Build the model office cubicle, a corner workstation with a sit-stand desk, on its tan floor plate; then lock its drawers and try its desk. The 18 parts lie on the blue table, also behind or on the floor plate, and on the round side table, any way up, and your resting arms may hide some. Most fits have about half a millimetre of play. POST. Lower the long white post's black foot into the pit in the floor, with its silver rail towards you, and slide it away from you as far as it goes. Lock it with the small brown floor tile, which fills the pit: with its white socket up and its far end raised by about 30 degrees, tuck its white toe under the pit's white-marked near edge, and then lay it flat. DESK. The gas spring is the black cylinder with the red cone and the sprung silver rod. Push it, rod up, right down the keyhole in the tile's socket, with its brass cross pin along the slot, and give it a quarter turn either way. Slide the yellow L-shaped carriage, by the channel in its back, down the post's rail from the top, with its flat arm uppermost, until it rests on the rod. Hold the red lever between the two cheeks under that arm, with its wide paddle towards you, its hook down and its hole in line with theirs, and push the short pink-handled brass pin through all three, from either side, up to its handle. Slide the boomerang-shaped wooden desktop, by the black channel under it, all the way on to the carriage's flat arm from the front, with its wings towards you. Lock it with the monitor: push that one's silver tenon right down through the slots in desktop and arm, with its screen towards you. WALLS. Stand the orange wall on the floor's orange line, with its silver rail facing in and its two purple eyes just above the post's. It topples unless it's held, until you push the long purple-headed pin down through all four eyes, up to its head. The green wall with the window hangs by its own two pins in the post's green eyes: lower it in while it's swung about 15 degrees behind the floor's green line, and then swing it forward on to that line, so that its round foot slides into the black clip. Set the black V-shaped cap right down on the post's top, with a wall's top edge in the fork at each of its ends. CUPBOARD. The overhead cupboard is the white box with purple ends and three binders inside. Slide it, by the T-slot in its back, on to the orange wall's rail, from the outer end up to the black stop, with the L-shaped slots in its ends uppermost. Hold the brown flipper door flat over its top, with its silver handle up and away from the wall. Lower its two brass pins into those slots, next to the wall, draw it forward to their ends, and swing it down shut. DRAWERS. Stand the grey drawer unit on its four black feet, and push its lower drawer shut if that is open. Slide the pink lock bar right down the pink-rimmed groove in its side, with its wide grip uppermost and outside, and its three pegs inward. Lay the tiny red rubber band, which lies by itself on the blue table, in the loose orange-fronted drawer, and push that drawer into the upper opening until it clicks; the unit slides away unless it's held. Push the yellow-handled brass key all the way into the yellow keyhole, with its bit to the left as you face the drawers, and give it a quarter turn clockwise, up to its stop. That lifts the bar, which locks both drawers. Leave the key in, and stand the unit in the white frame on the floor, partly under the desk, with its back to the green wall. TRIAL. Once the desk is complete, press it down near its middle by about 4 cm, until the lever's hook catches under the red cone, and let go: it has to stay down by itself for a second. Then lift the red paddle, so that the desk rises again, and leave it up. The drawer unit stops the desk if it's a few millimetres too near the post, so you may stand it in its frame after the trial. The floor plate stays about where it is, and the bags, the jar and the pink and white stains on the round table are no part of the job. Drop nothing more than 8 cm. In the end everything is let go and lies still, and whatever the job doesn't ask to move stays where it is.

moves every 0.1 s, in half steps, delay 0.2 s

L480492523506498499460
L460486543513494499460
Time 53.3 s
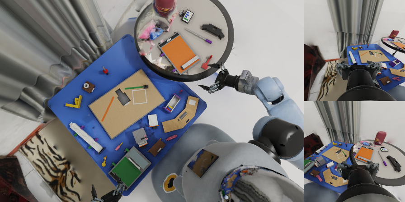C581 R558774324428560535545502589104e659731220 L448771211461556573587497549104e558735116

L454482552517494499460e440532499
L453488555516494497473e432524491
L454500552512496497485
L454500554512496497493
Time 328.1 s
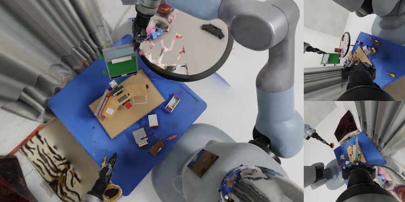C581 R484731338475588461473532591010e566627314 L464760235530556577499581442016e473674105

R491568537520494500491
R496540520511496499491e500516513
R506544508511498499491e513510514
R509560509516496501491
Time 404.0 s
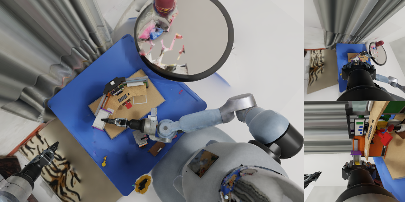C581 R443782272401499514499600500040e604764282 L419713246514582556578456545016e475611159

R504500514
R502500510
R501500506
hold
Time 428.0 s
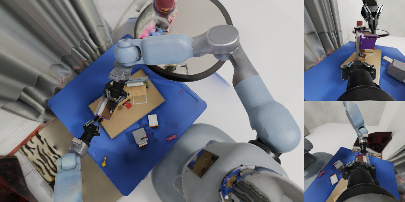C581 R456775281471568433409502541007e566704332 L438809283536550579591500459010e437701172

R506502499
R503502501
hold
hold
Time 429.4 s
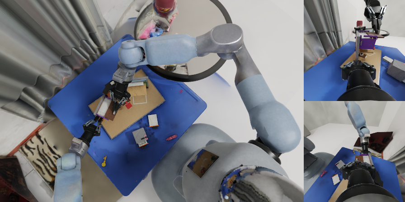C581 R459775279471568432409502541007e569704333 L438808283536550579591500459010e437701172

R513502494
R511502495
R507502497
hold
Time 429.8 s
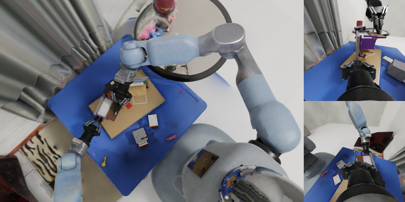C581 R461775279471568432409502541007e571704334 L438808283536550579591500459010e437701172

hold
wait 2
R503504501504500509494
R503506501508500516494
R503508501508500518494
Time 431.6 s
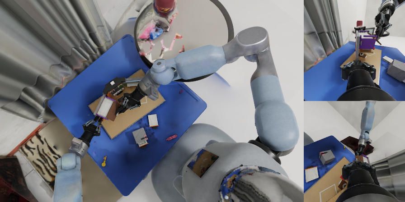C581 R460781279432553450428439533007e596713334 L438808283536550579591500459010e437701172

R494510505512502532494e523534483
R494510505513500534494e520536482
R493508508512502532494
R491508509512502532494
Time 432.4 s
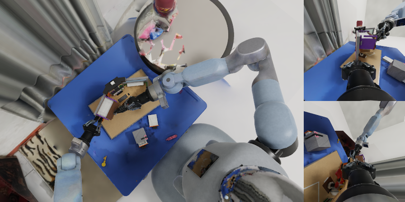C581 R457784280412525459467407516007e602724329 L438808283536550579591500459010e437701172

R495502504
R496500506
R496500506
R496500506e502508495
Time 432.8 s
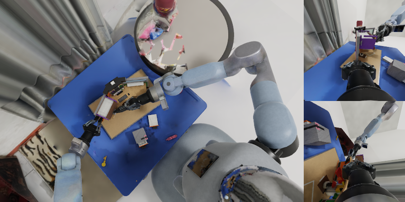C581 R456785281409514460480402510007e601728327 L438808283536550579591500459010e437701172

R498500505e502508495
R498500505
R497500503
R497500503
R497500503
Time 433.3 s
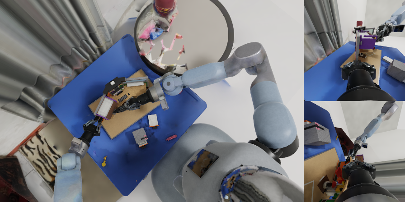C581 R456784281409514460480402510007e602729326 L438808283536550579591500459010e437701172

R497500503
R497500503
R498500505
R498500505500500500514 L500500500500500500514
R497500503500500500514 L500500500500500500513
R497498503500500500511 L500500500500500500510
R496490500
R496488500
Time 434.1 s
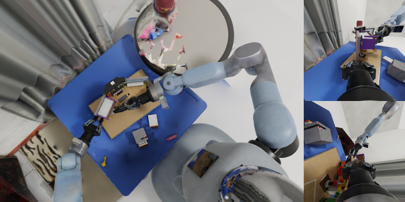C581 R457786281409516460479403510016e602729326 L438808283536550579591500459019e437701172

R496488500
R496488500
R514486507 L492488482
R535486515 L483478464
R552488522 L477472451
R558490520 L483470453498498501500
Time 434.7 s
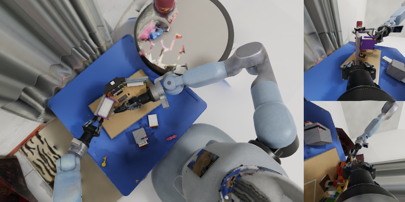C581 R458785282409515460479403510019e604728326 L437807281536550579591500459021e437699170

R558490517 L496470453487488500540e508462426
R558490517 L507468453478478499540e513452413
R561488518e557478494 L539460460478478499540
R565488521e560478492 L560462464478480499528
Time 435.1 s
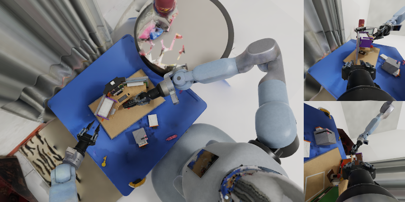C581 R470783287409515461480403510019e613722327 L432803270529557577594497466041e437693158

R540490515 L552474478488490499516
R529482524 L553478482490492498507
R531470534 L557484471482484499500
R531472543 L566480476486486498500e523496450
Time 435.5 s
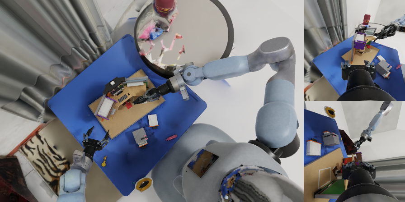C581 R480781291410515460479403510019e623718327 L440798263519567572598494480077e441685144

R512464545 L573480482488488499500e519504460
R500456548 L571486478485486500500
R494452558 L580486479484488499500
R497474537 L578486484486488498500
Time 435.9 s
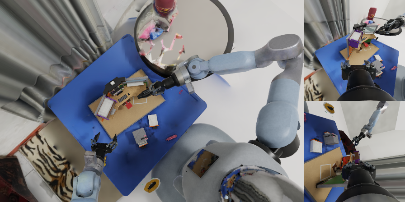C581 R485776299410515460479403510019e627713327 L450796257510576565599493493078e444684136

R498490514 L578490484484486499500
L578494482484486499500
L584498486484488499500e488518526
L581504485482486499500e479524545
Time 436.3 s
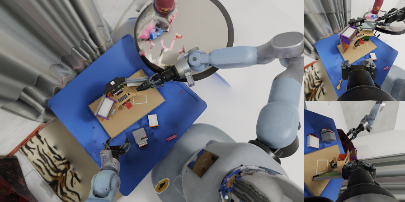C581 R484771305410515460480403510019e628710328 L463794252503583555600492507078e445684136

L575502490486488498500
L571510492482486499500
L567520493478482499500
L553512500487492500500
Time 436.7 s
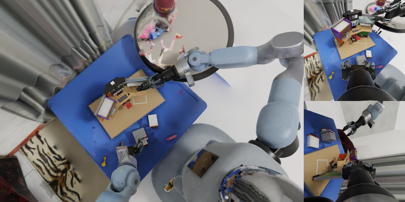C581 R484771305410515460480403510019e628710328 L475795249498589546598494517078e441687142

L532520503487488500500
L525532502482482499500
L523526507487488500500
L508522507494494501500
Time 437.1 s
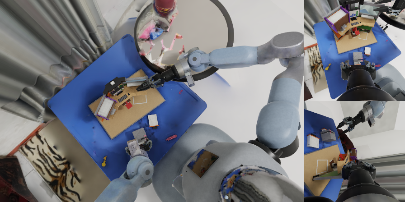C581 R484771305410515460480403510019e628710328 L485800248492595531595497532078e437693160

L499522507
L498524505497498499500
L499520503
L500516504498498501500e503520505
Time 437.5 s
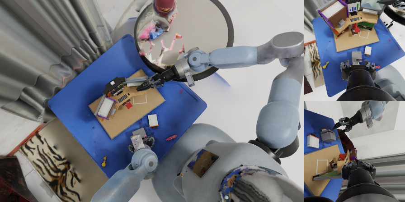C581 R484771305410515460480403510019e628710328 L487804249491596526593499535078e436697169

L500514504e504520505
L502514504
L499512503498498501500
Re496490506 L501512502
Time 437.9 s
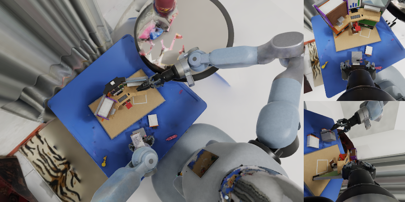C581 R484771305410515460480403510019e628710328 L486807250491596525593500537078e436700171

Re496490506 L502508504
hold
hold
hold
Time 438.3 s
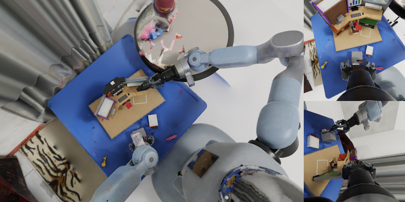C581 R484771305410515460479403510019e627709329 L486809250490597524593500538078e437701172

hold
L501518506
L500532509502498499500
L498534505
L499528503
L498522505
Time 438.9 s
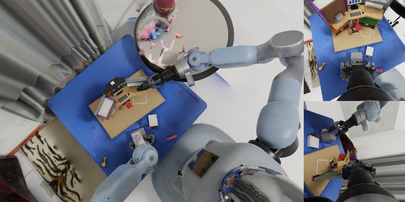C581 R484771305410515460479403510019e627709329 L486812252490596525592500538078e437703174

L499518503
L498516501
L498514501
L498508501
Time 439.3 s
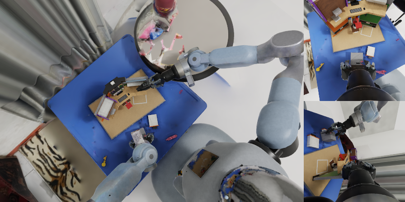C581 R484771305410515460479403510019e627709329 L486817253490596525592500538078e438705175

L500508500
L501512502e504514498
L500514500e505514497
L500508500499498498460
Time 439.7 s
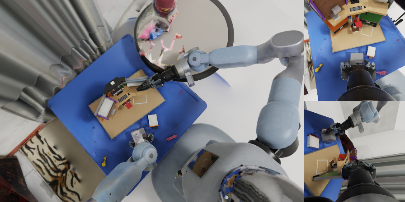C581 R484771305410515460479403510019e627709329 L486819253490596525592500538078e438706176

L500502500499500498460
L498498501500500500460
L500500500500500500460
L500500500500500500460
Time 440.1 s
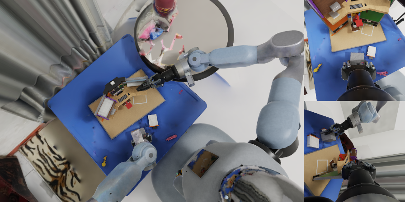C581 R484771305410515460479403510019e627709329 L486820253491597524592499539060e438708175

L499500498500500500460
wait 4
L500470500
L500442500
L470428496501498502490
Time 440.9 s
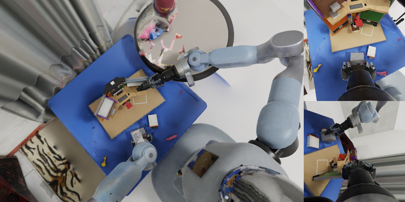C581 R484771305410515460479403510019e627709329 L486820253491597524592499539060e438707175

L442430485501494502490
L427456476502492504490e503468420
L434478475503494501490e508482422
L442494469
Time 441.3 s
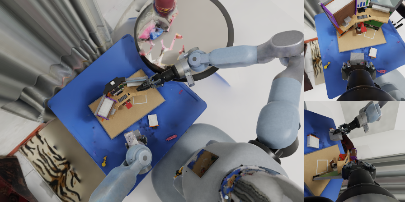C581 R484771305410515460479403510019e627709329 L478808250489597523591500541060e437700167

L437504469501494502490
L436510470501492502490
L446514468500494500490
L460510479
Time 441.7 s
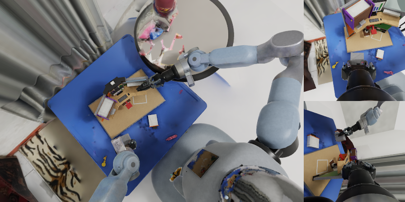C581 R484771305410515460479403510019e627709329 L466807244488596524589500545060e439696153

L477518488500496500490
L489526494
L492530493
L497524493
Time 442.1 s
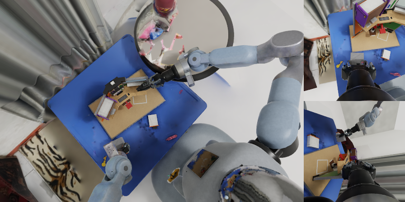C581 R484771305410515460479403510019e627709329 L459810240488596524588500547060e440695148

L496518495
L497516499500498500490
L497514499
L499514498
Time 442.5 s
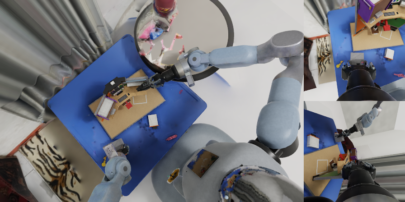C581 R484771305410515460479403510019e627709329 L458815239488596524588500548060e440696148

L497512499
L499512498
L500506500
L500504500
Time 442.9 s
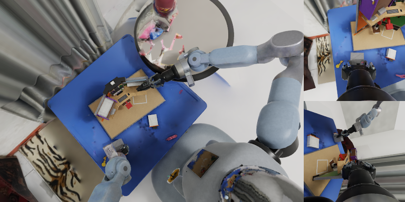C581 R484771305410515460479403510019e627709329 L458817239487596524588500548060e440697149

hold
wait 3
L501504502
L501510502
L501508502
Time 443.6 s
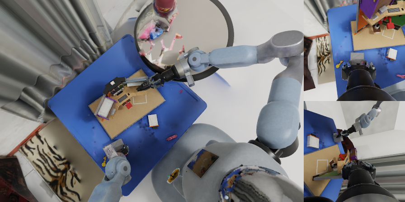C581 R484771305410515460479403510019e627709329 L458818238487596524588500548060e440698149

L501508502
L501510502
L500508500
L500504500
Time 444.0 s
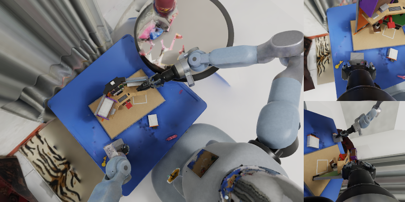C581 R484771305410515460479403510019e627709329 L458820239487596524588500548060e440698150

hold
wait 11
L501502497500498500514
L501502497500498500514
L501504497499500498512
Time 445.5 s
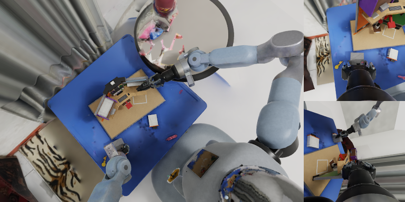C581 R484771305410515460479403510019e627709329 L458820239487596524588500548060e440699151

hold
hold
hold
hold
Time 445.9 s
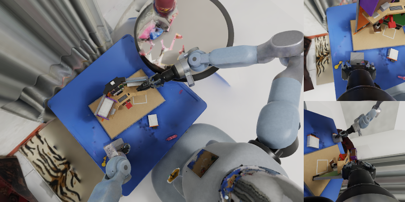C581 R484771305410515460479403510019e627709329 L458821239488596524587499549073e440699151

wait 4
L502478495
L506456489
L508442490
L510442493
L508440490
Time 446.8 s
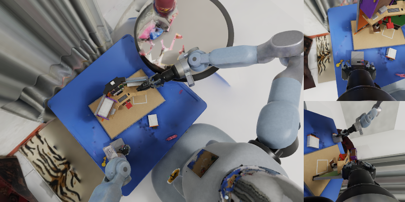C581 R484771305410515460479403510019e627709329 L458816237488597523587499549073e441696147

L509436485502498499500
L515474467503494497460
L520514453502490495460
L524534443498490492460
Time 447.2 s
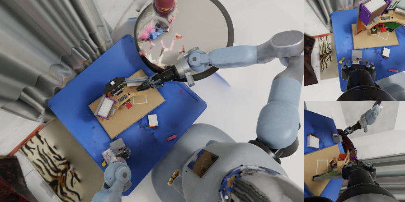C581 R484771305410515460479403510019e627709329 L460805234488596524587498550068e443692140

L522544452499492494460
L519550460500492496468
L517552461499492494483
L509536472500494496500
